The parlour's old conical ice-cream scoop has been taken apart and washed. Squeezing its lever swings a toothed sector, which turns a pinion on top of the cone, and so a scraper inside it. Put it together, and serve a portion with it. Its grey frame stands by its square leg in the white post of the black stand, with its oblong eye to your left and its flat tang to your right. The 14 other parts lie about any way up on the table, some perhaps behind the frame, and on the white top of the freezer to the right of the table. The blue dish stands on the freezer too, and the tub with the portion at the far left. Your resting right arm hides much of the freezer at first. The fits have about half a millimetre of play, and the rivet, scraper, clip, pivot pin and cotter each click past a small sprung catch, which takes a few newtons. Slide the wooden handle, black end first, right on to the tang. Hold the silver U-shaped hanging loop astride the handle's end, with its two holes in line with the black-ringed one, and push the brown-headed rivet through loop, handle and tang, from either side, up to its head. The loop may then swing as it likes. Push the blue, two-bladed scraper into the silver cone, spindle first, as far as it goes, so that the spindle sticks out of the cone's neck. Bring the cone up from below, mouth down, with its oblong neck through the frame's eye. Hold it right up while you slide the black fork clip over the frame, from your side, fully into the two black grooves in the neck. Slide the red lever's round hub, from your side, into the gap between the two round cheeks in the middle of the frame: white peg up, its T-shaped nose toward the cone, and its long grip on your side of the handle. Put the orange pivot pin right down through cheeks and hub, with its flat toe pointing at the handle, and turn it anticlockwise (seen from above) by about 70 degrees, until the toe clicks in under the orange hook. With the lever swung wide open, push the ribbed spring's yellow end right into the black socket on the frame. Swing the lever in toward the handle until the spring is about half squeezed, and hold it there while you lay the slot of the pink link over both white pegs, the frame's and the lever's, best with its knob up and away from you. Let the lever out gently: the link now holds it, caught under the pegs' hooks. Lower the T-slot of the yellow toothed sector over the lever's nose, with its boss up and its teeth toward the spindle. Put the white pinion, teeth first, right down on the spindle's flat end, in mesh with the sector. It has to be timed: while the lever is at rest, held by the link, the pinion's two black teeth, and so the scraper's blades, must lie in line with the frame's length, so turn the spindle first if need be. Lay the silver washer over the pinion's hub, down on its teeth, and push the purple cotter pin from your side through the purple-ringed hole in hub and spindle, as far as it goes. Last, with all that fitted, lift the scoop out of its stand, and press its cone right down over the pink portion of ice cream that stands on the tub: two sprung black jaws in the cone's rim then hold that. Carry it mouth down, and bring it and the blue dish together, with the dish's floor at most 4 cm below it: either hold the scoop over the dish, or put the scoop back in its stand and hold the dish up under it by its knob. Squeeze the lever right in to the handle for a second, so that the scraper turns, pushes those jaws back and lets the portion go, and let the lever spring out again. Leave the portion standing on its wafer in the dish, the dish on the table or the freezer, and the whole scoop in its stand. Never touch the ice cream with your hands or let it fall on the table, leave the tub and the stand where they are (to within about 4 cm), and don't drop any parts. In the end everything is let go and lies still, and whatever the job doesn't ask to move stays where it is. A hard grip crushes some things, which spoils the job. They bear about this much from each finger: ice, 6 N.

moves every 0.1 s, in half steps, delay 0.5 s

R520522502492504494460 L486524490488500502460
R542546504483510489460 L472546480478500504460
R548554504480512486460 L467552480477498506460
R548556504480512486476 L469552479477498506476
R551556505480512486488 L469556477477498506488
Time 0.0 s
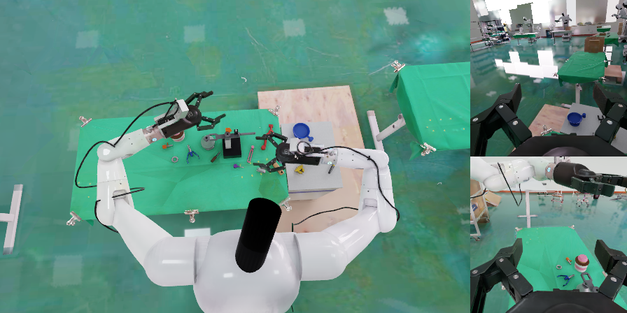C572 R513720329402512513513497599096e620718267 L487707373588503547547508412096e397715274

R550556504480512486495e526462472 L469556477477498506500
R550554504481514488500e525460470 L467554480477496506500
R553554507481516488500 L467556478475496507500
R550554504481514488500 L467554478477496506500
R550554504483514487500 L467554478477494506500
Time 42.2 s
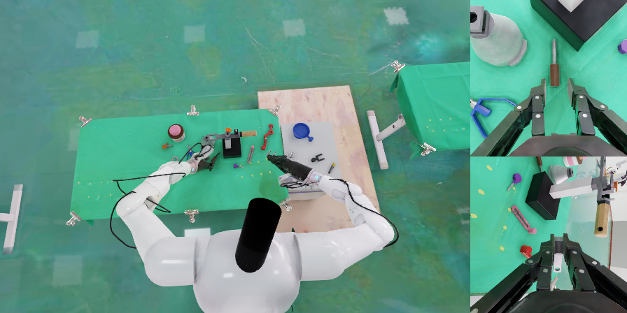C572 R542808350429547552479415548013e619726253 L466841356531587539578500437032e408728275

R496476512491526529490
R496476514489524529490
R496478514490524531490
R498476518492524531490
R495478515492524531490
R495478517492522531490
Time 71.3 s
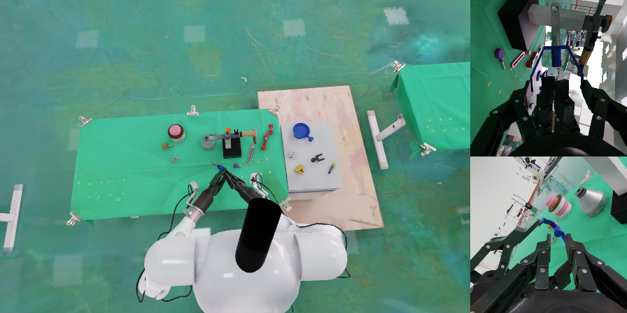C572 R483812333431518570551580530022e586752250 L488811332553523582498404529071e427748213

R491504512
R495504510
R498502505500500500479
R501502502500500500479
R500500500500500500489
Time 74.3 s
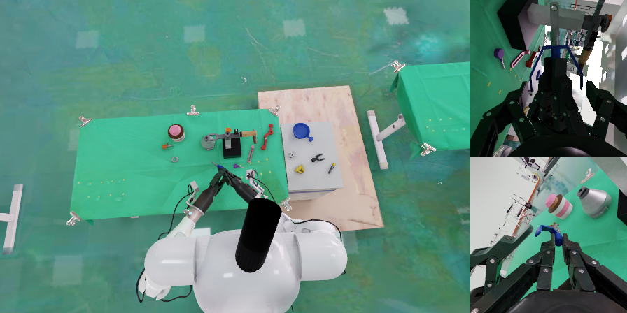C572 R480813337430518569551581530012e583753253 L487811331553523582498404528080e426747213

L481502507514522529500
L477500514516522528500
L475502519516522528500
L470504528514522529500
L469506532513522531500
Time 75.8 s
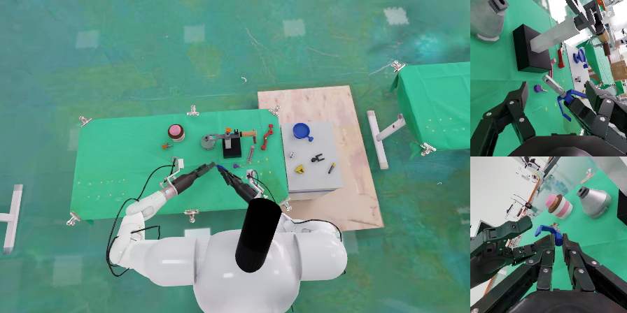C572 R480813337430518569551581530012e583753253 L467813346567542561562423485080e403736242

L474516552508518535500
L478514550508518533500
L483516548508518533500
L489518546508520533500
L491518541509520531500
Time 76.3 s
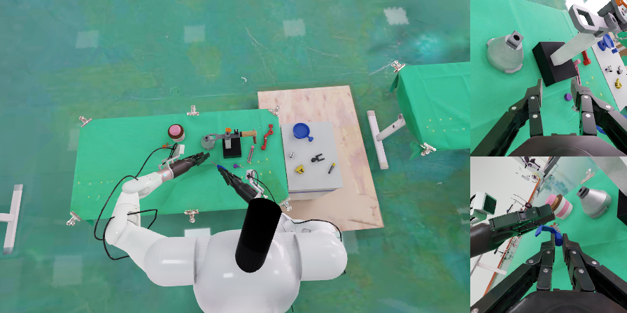C572 R480813337430518569551581530012e583753253 L460816360561558554578446468039e400730258

L494516536508520529500
L497512520505512520500
L500508519504512518500
L500514517505516520500
L503510520506516517500
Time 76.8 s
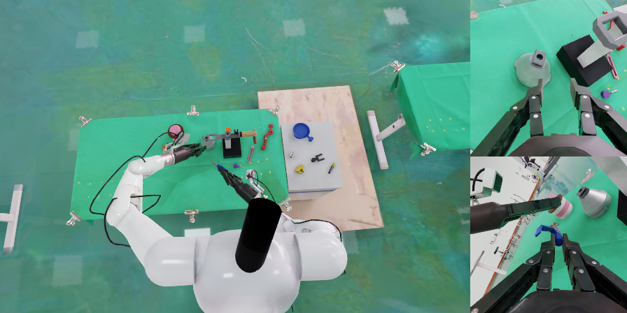C572 R480813337430518569551581530012e583753253 L455820372551571549584474452039e403724273

L503508508501508510500
L504508505499506509500
L505508509500508511500
L508510510501508510500
L506512506500508513500
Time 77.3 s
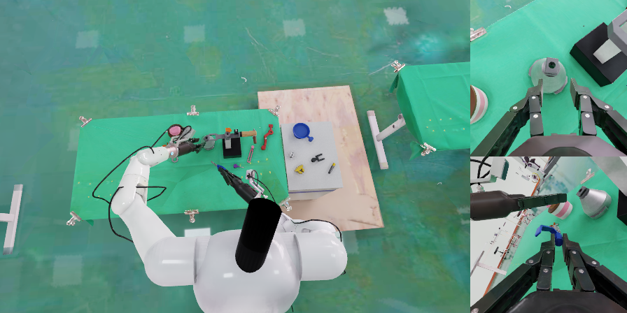C572 R480813337430518569551581530012e583753253 L454823378544577547580491441039e407721281

L505512507500508513500
L507504508502506506500
L505502502
hold
hold
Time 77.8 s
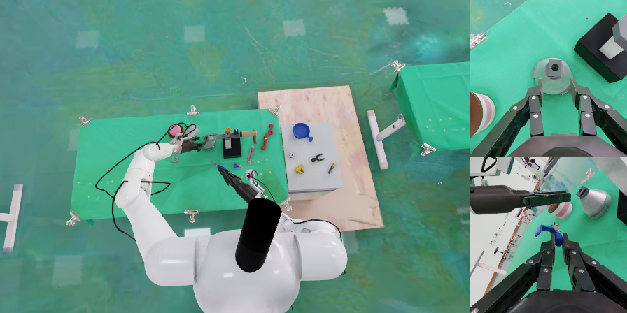C572 R480813337430518569551581530012e583753253 L454826379538581544577498436039e410720285

hold
hold
hold
hold
hold
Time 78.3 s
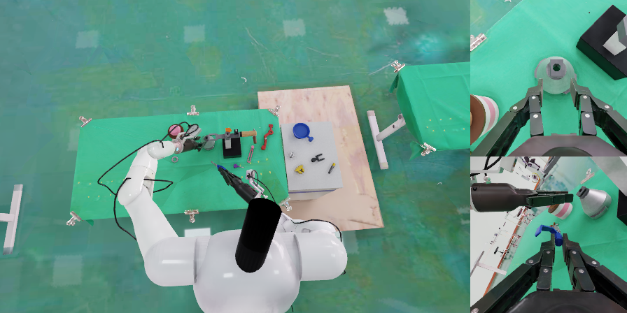C572 R480813337430518569551581530012e583753253 L455826380538582544575500434039e412720287

hold
L504510505
L508518510
L510518509
L509514507
L506510506
L506508506
L506510506
L506510506
L505506507
L502502506498500501461
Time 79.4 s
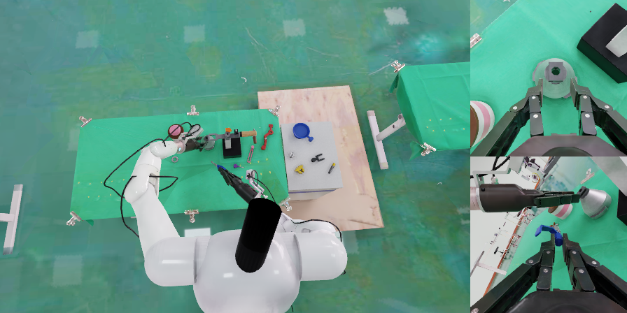C572 R480813337430518569551581530012e583753253 L456830382538582544575500434039e417722290

L501500502498500501461
L501498502500500500475
L498498501500500500479
L498498501500500500479
L498498501500500500479
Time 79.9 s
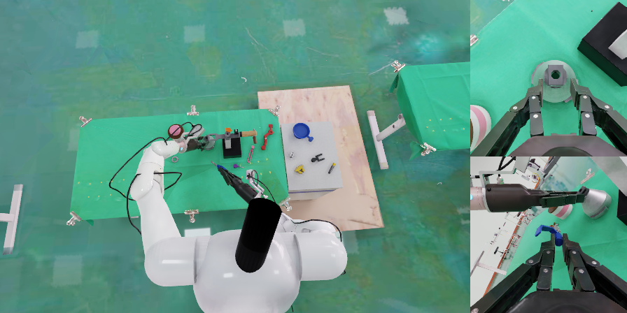C572 R480813337430518569551581530012e583753252 L457833383537582543575500434026e421722291

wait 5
R512476487512496498490 L501490496496492495490
R527450474524492496490 L500478489490484489490
R528454471522490496490 L498480488490486491490
R529458473520490497490 L495482487488486491490
R533450473524490496490 L498482484488484489490
R536450475523492494490 L499482485488484489490
R536450477521492495490 L499482479488486489490
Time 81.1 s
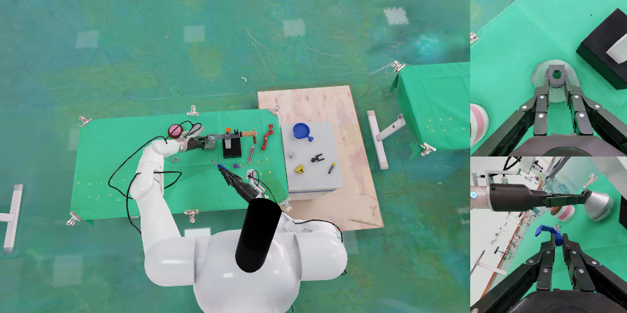C572 R482808336429513569551577538012e585752252 L458830382539582542579494439022e420721292

R539446478522490496490 L500478477487486488490
R541444479524490496490 L500476477487486488490
R543444485524490496490 L500474477485484486490
R543444485523490494490 L501472474485486486490
R544442487523490494490 L501472472486486486490
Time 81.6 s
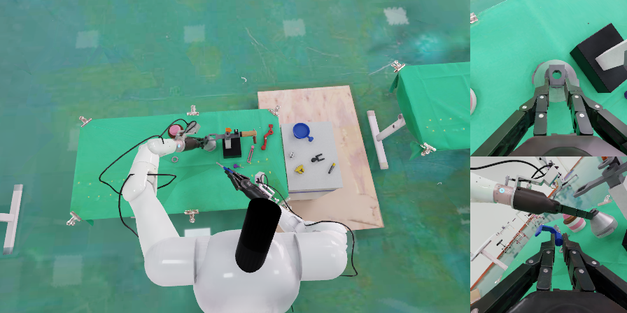C572 R490795330424502565550567555012e594748252 L458825378541582539586480453022e414718290

R526466491514494497490 L500482483493492492490
R526466495514492497490 L502480482491492493490
R531452491518488496490 L505472473487488488490
R543440495521488493490e539464508 L502466470486486486490
R528466494513494495490e525478498 L498480482490492491490
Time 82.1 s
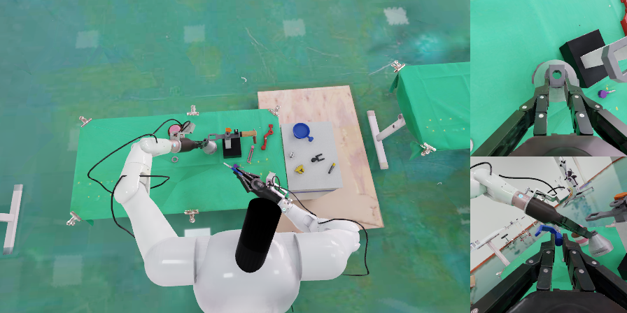C572 R501780326419492558547551572012e603742253 L458818372546582534588464468022e409715288

R535452503518492491490 L501470474487490488490
R545428501526484489490 L508448461480482479490
R554410515531480485490 L506434451479482476490
R544418516529480481490 L504432450479482476490
R530422523529480479490 L506426451479480476490
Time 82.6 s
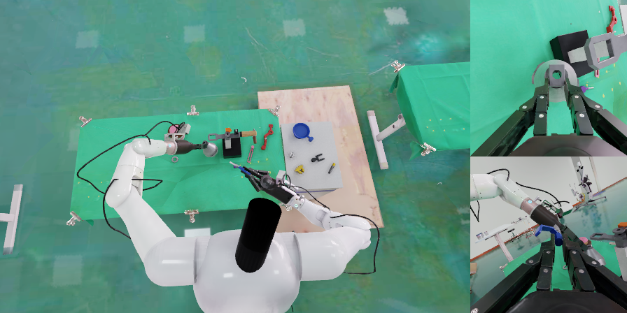C572 R508769325415487551543539581012e610734257 L458812366550581531586454480022e403712284

R516428528526480478490 L506422451479482476490
R492444532526486482490 L506426456482484479490
R473460533527492486490e499480526 L506434464484486480490
R466474525522494490490e494494519 L507444472488490483490
R480484516511496496490 L506446470485490482490
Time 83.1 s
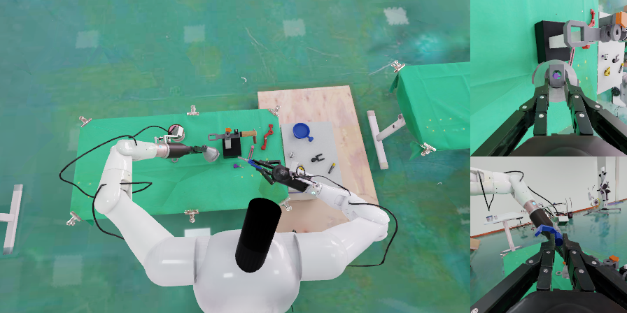C572 R518750329406489533532514594012e618722264 L460797354562575525576435505022e397708279

R493498505 L509436471484488480490
L507438476487488481490
L509438478490490482490
L513434476487488481490
L512438481487490481490
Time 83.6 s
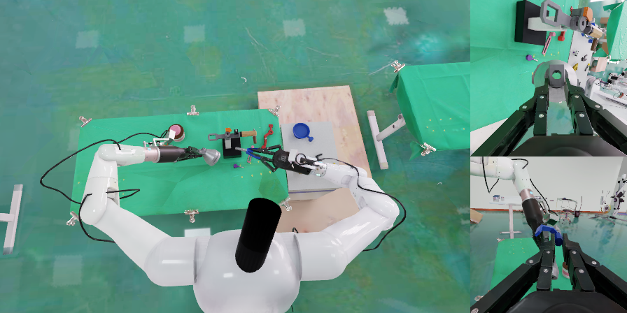C572 R514739335403494524525493597012e620714271 L462781345571566522562425524022e390703272

L516440484487490481490
L519434487484490478490
L518438490487492481490
L523440498487492481490e494484496
L530438502486492479490e496486501
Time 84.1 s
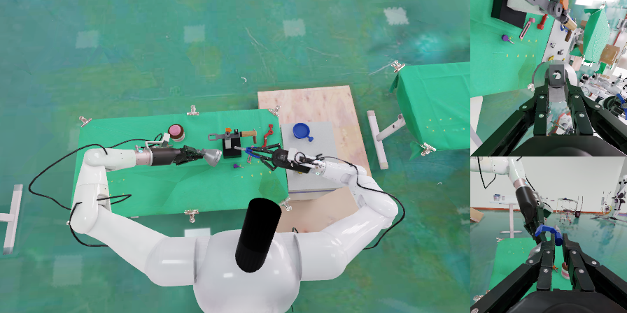C572 R513740336403494524524493597012e619714272 L464764339579556523546420538022e386700266

L529446503485494482490
L515472501492496490490
L519484506493498492490
L524486508491498493490
L527482510493500492490
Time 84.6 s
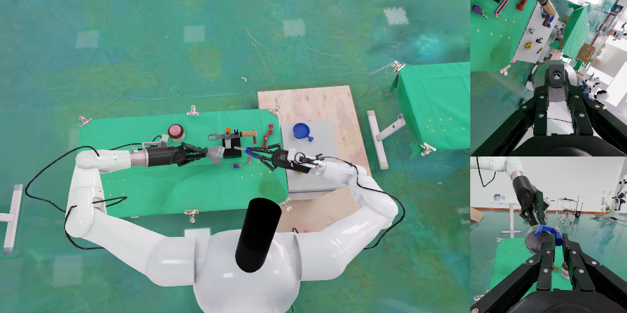C572 R513740335403494524524493597012e619714272 L470748337587544523527419553022e385698264

L524486507493500492490
L519490506494500494490
L517492505494500496490
L515492505494500496490
L515492505496498495490e500492506
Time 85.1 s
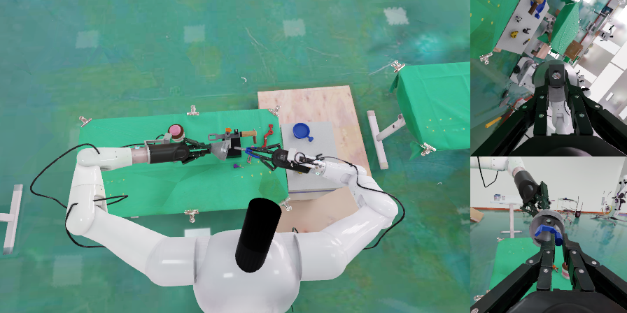C572 R513740335403494524524493597012e619714272 L475742339589539522520421559022e386698266

L514492504496498495490e499490504
L510494503
L503496503
hold
hold
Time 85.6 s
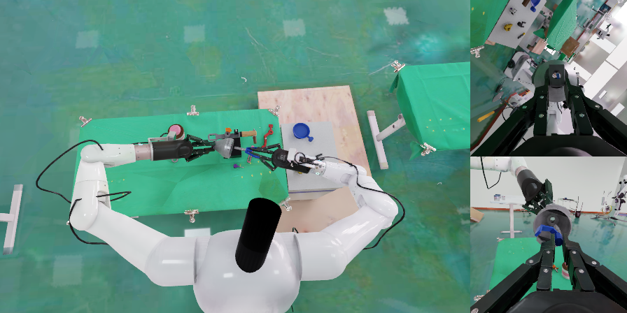C572 R513740335403494524524493597012e619714272 L479740341591536521516424563022e387698269

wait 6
R491500499499502498490
R483498500
R482500502497504499490
R483502506
R475500509
R471500513
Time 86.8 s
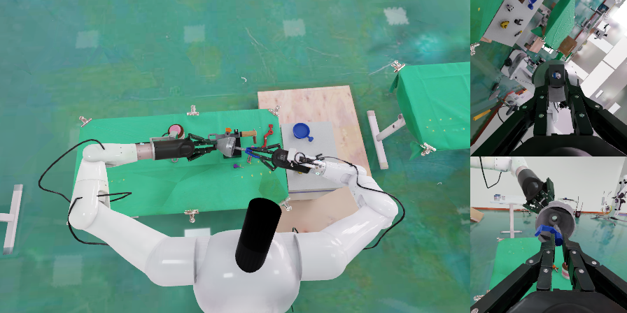C572 R512739335403495524524493597012e620714272 L480739341591535521514424563022e387697269

R471498508
R483498506
R487498507
R486498507
R483498506
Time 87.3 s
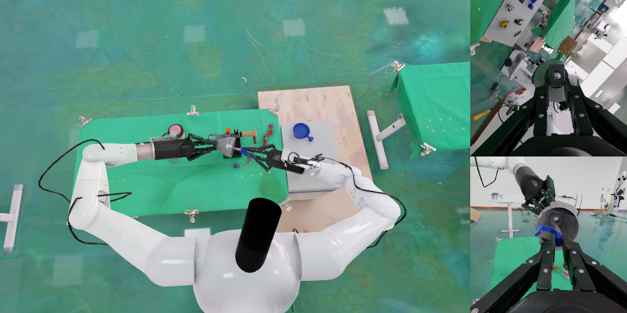C572 R506740336403496526526494596012e620713271 L480739341591535521514424563022e387697269

R486498507
R486496507
R485496505
R489498504
R497498503
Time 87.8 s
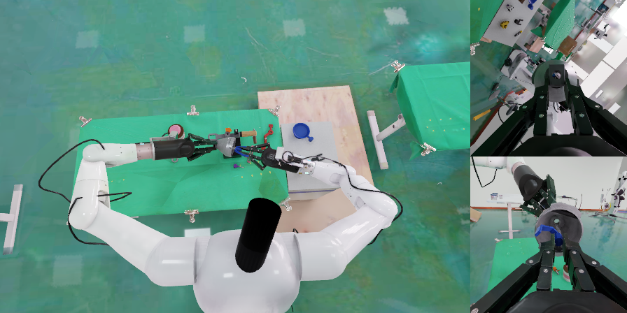C572 R502740337403496526526494596012e619714272 L480739341591535521514424563022e387697269

hold
R501498504
hold
hold
R495498504
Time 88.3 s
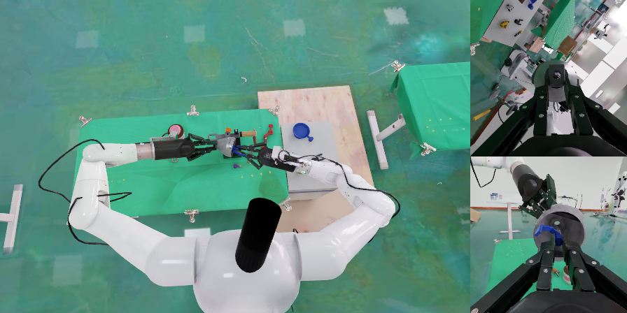C572 R499740338403496525526494596012e618715273 L480739341591535521514424563022e387697269

R489498506
R487498505
R487498505
R489498504
R488498502
R482500504
R479500505
R475500507
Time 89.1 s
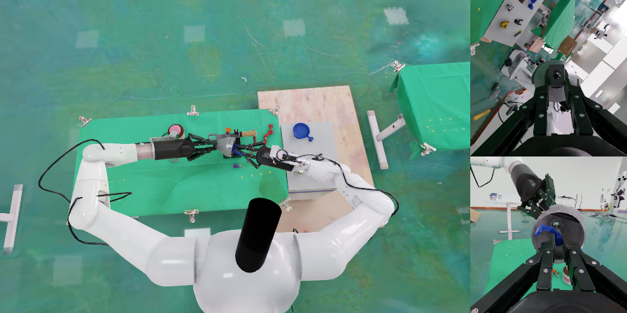C572 R497740339403496526526494596012e617715274 L480739341591535521514424563022e387697269

R473500507
R475500507
R479500505
R487498505
R491498503
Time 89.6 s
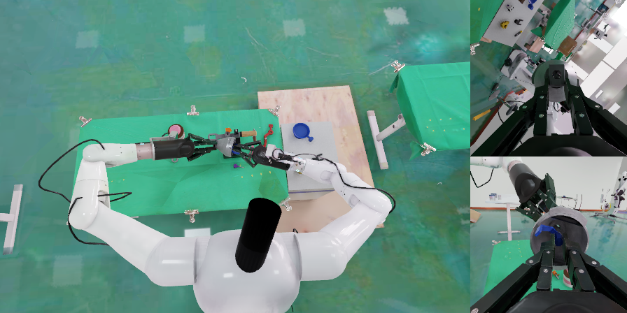C572 R493740340403496526526494596012e616716276 L480739341591535521514424563022e387697269

R491500503
R488500502
R488500502
R489500504
R487500505
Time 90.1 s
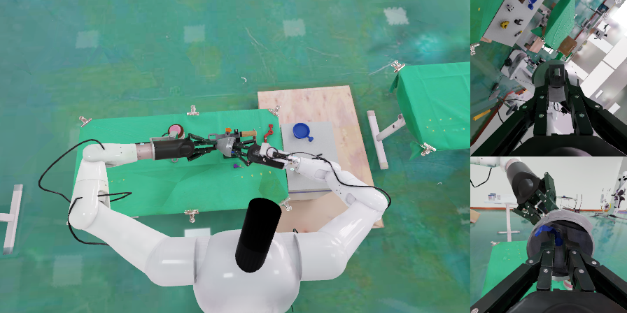C572 R489740341403496526526494596012e614718278 L480739341591535521514424563022e387697269

R492500503
hold
hold
hold
L502500499498500501514
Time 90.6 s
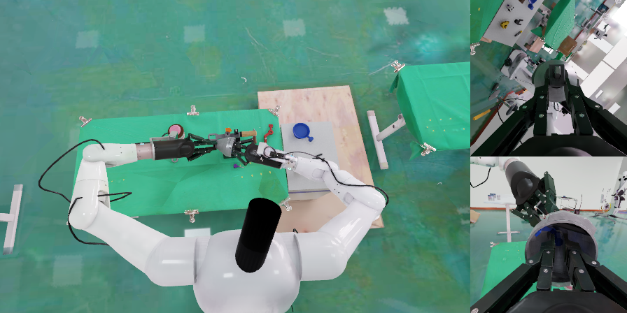C572 R486741342403496526526494596012e613718278 L480739341591535521514424563022e387697269

L502500499498500501512
L502500499500502500510
hold
L498504501
hold
hold
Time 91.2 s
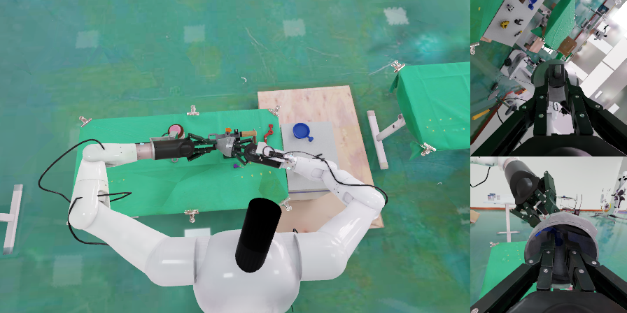C572 R486741342404496526526494596012e613719279 L480738341591535521514424564031e387697270

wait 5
L491496499
L482492498
L468488494
L458484489
R527512499504506494490 L478516491502498499540
R554524498511510490490 L504548492501498497540
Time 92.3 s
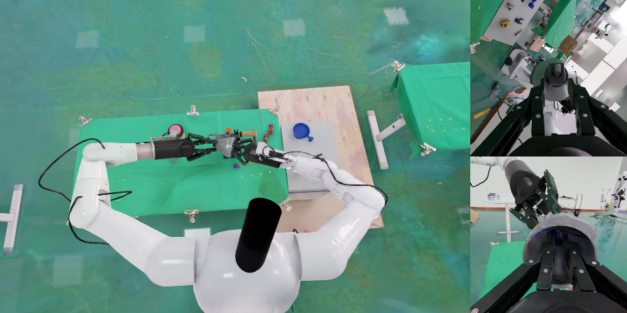C572 R486741342403496526526494596012e613718279 L480739341591535520515425564032e387697270

R573536502511514488490 L518564490499498496540
R551526501506510494490 L513536495501498497533
R546526499508510493490 L520538495500500500521
R555534500511514490490 L527548499498502501510
R566546500511516488490 L534564494496502501500
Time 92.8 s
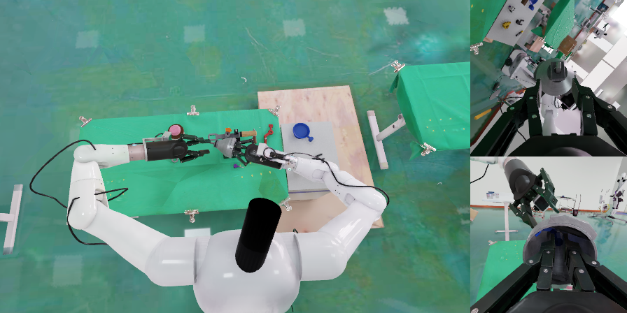C572 R490742341404497528529489595012e615718276 L474742338591535521514424563063e387698269

R544532499506510492490 L522544496e506508504
R535532498508510493490 L523544494499502503500e506506506
R539540501514514491490 L531550498499502504500
R543556495512516487490 L538562493498502505500
R531538498507512491490 L525544493
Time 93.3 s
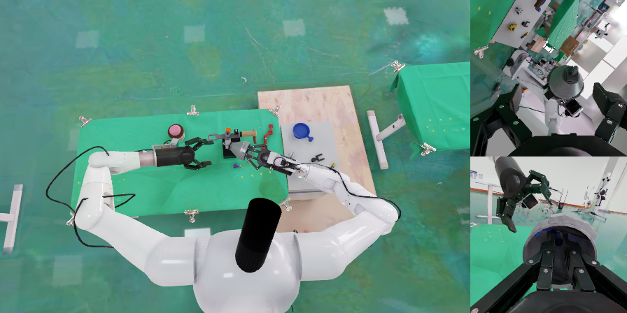C572 R504750341408502539537476590012e621717266 L480755338592535521514424564096e389704269

R520540497506510492490 L525542498499502503500
R517548500513512489490 L533554497497502503500
R516562498512512487490 L538564495498500505500
R510542499506508494490 L525542498
R496544499507506491490e482532474 L531538498
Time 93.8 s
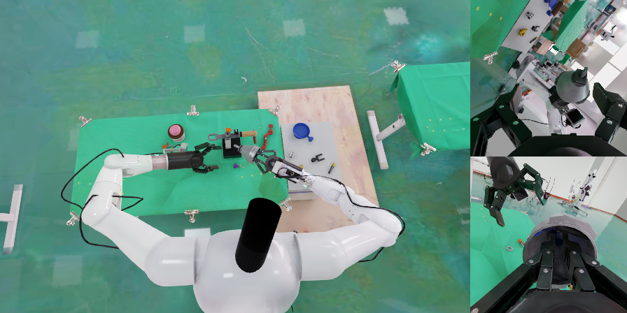C572 R513760341413505548543463582012e622719257 L486767336590538519518426565096e391708270

R485554501514508485490e474544473 L543548502499500503500
R480570497515508482490 L551556499
R486544496507504491490 L530530500
R473536501506498492490 L509512497
R457542505511494483490
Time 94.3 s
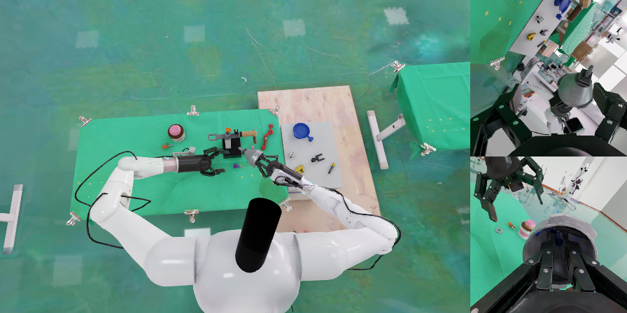C572 R516770342418507556546450573012e620725251 L494779336589541518520426565096e395713272

R448546503511494483490
R460534499507494489490
R464522500503494490490
R465514504503492490490
R466510501504492492490
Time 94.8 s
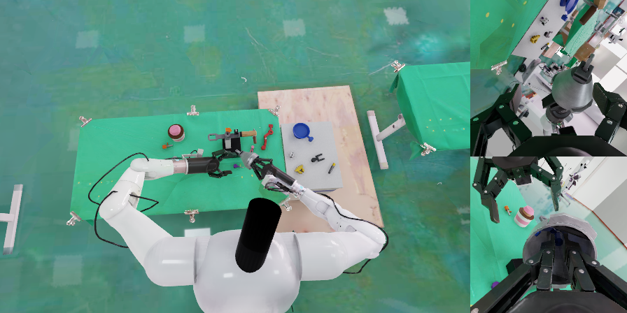C572 R510783342420512559539436566012e614733249 L501786336589542518521427565096e398717274

R473510501502494493490
R478510499501494496490
R480506498501494496490
R485508499502496495490
R485506499502496495490
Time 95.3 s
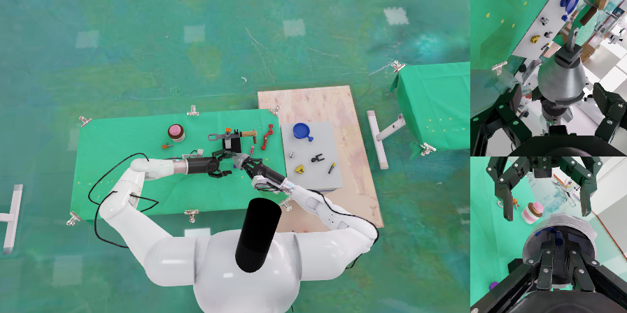C572 R501789343418517555529430565012e610736253 L500787336589542518521427565096e398718274

R485508499
R485504499499496498490
R490504497
R497504499
R499504496
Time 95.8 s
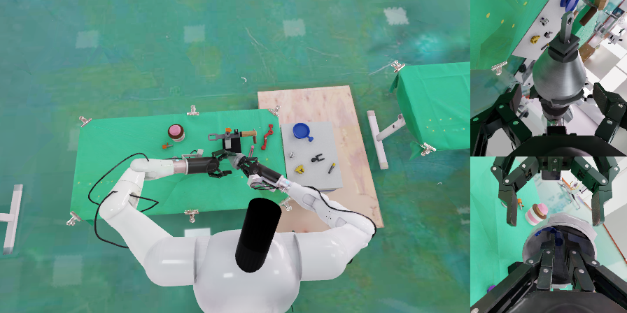C572 R497791343417520552523428565012e609736257 L500787336589542518521427565096e398718274

R498502494
R499502496
R499504496
R499504496
hold
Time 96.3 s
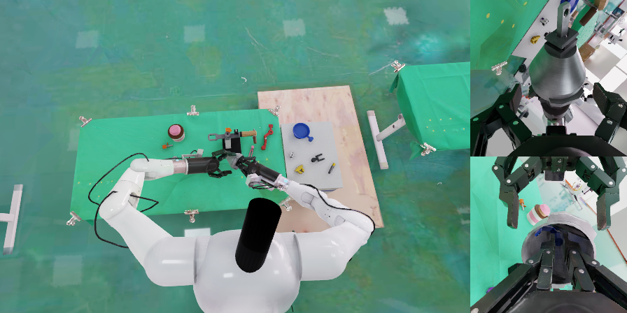C572 R495791344416520551522427565012e609736258 L500787336589542518521427565096e398717274

hold
L510508503496502508500
L517514507496504512500
L517510507497506510500
L516510498496506508500
L515510499498504505500
L515510501499504504500
L512508498
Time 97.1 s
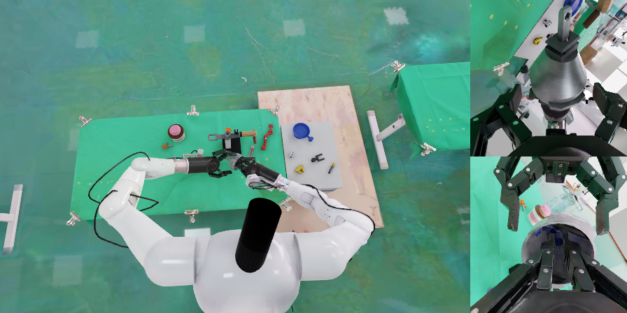C572 R495791343416520550522428566012e609736258 L501788337587546517525430567096e399716275

L511506500
L513510500
L514508497
L507506495498502501460
L501504496498502501460
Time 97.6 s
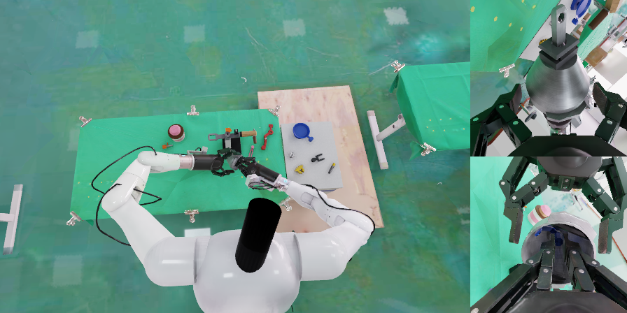C572 R495791343416520550522428566012e608736258 L505790338586550513530432567096e401715280

L501502497498500501460
L504500499498500501460
L503500497500500500460
L501500497500500500460
hold
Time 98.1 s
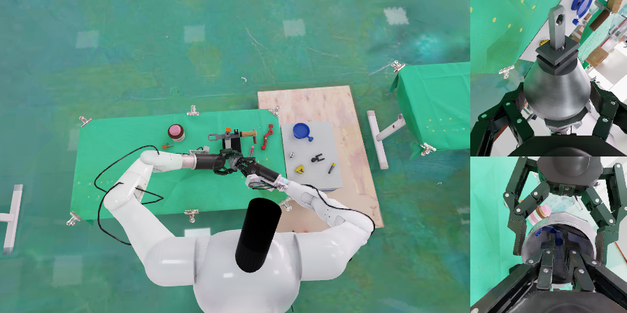C572 R495791343416520550522428566012e608736258 L506791338586550512530432567080e402715281

hold
hold
hold
R501498502502500499514
R501498502502500499508
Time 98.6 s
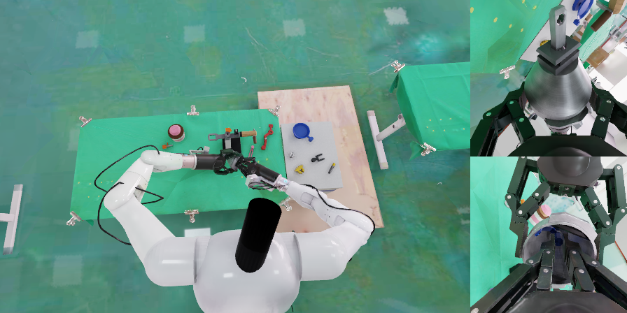C572 R495791343416521550522428566012e608736258 L506791338585551513530432567080e402715281

R500500500500500500505
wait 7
R509498495
R516496492
R522496490
R524494489
R534492482
R543488478
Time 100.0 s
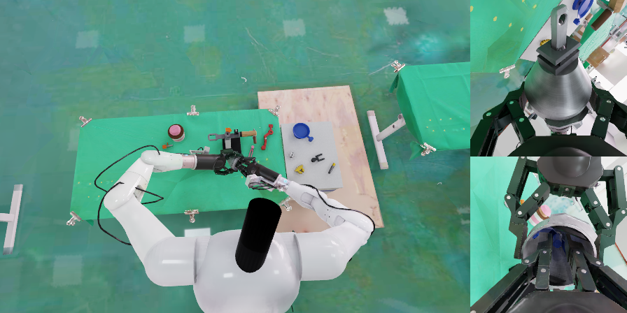C572 R495791342416520550521427565019e609736258 L506791337585551512530432567080e402715281

R546490475
R546490475
R541498485489504506522 L491528510507498508490
R537504496480506509522 L479554518514496514490
R532510499478508510515 L475566519514496516490
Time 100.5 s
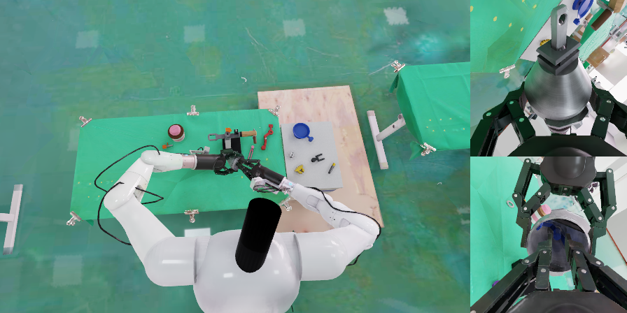C572 R502789338416520550521427565019e613733255 L506791337585551512530432567080e402715281

R543516502479512507500 L469562520518498515490
R556524502479514507500 L464558519522498515490
R558526501479514507500 L466550518520498514490
R561528504480516505500 L464540519519500512490
R565530503482518504500 L465534521521500512490
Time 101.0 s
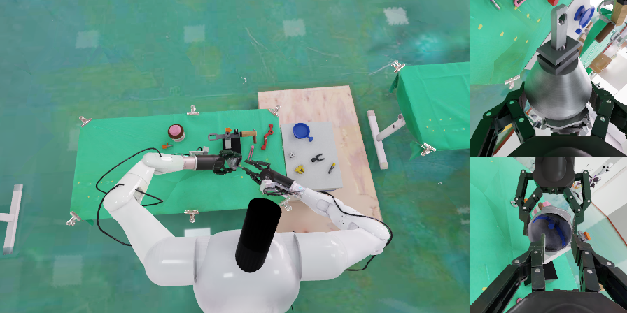C572 R511789335417521551528436572040e618728251 L503800341581556518534431563080e401717279

R570532505482520504500e506496470 L461536522523498511490
R568532508484522503500 L464532519523500511490
R568534506487522500500 L468526518520500510490
R570536507486522503500 L468524522521502512490
R546522505490514501500 L479516514511500507490
